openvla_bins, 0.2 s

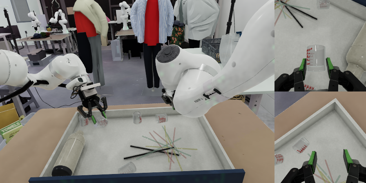R 191 73 777, 31 53 79, 87 19 -46, 55. L -168 127 818, 47 85 -22, -81 31 -50, 41. Camera 556, -7 -89 -45

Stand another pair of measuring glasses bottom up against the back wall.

123 130 135 113 137 148 174 128 128 128 128 128 128 4
